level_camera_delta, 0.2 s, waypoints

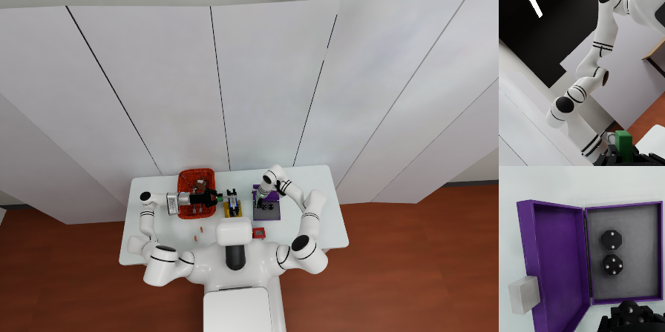R 39 1338 538, -19 98 -1, 0 -2 -100, 28. L -130 1100 474, 100 -3 3, 4 70 -71, 15. Camera 1420, 0 87 50, 100 0 0

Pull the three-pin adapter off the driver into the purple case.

R505523508502498482472 L500500500500500500485
